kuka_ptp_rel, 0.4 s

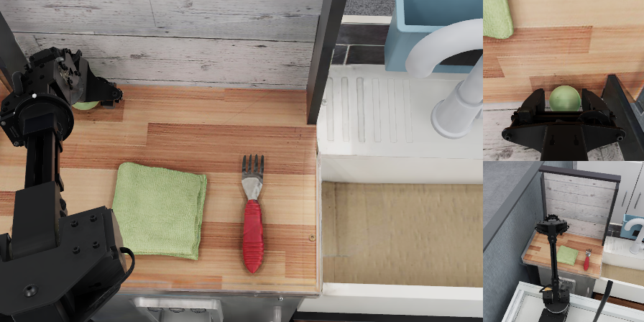R joints 21 31 5 -9 32 26, 402 142 166, 34 5 -94, -4 100 4, 48. Camera 82 -69 904, 33 3 -94, 9 -100 0

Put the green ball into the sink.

PTP_REL {A1 -0.12, A2 0.72, A3 -0.81, A4 0.72, A5 0.59, A6 -0.63}
GRIP(26.7)
